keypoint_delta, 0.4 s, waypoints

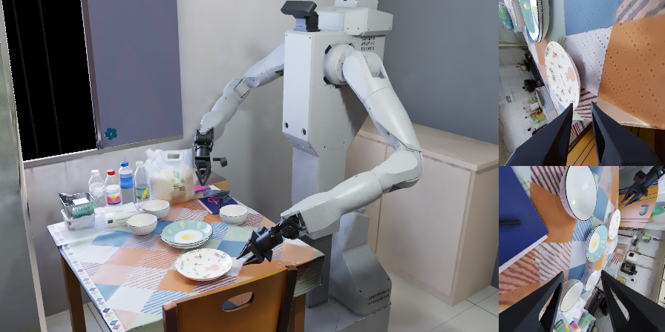R -199 759 1901, 3 67 -74, 2 -74 -67, 59. L -24 852 1409, -73 67 11, 66 74 -10, 29. Base. Camera 911, 0 34 94, 100 0 0

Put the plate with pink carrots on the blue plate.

R500500500500504503500497497 L466521505495495505504503503 B500500500
